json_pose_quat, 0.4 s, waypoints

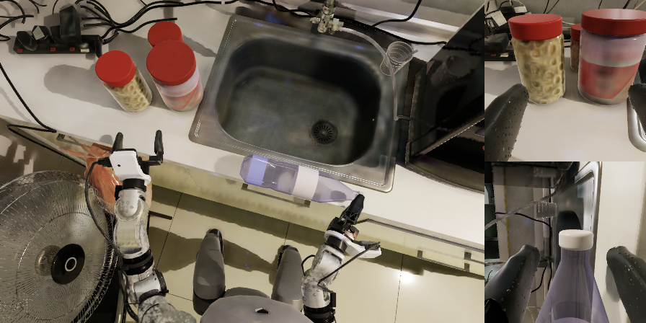R 283 -227 48, 85 -48 -19, -20 3 -98, 50. L 387 295 137, 99 12 -7, 12 -99 0, 78. Camera 149 40 786, 29 2 -96, 8 -100 0
{"right": {"position": [0.283, -0.227, 0.048], "rotation": [0.301, -0.412, 0.653, -0.560], "gripper": 0.050}, "left": {"position": [0.387, 0.295, 0.137], "rotation": [0.038, -0.731, -0.044, -0.680], "gripper": 0.078}}

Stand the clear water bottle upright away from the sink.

{"right": {"position": [0.306, -0.240, 0.038], "rotation": [0.297, -0.416, 0.657, -0.555], "gripper": 0.049}}
